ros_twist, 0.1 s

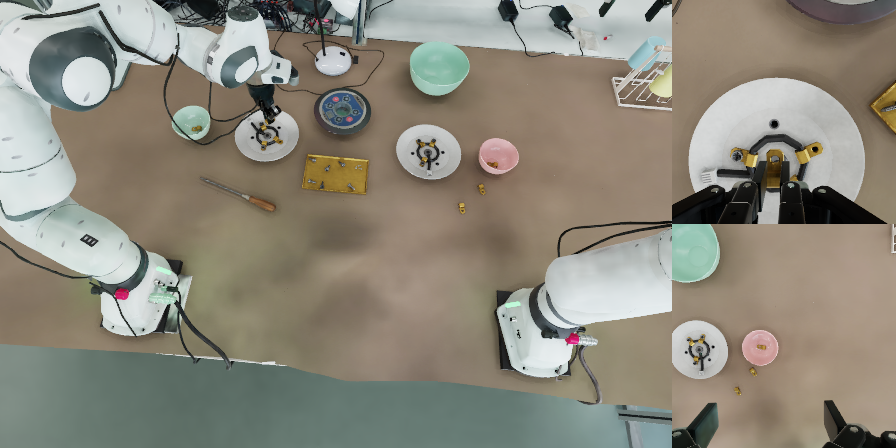R 521 -539 510, -2 0 -100, -3 -100 0, 88. L 511 252 105, -2 -2 -100, -70 -71 3, 15. Camera -230 -12 1044, 40 3 -92, 9 -100 1

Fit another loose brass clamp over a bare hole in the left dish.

right_twist: {linear: {x: 0.000, y: 0.000, z: 0.000}, angular: {x: 0.00, y: 0.00, z: 0.00}}
right_gripper: {position: 0.088}
left_twist: {linear: {x: 0.005, y: -0.016, z: -0.033}, angular: {x: 0.00, y: 0.01, z: 0.06}}
left_gripper: {position: 0.000}
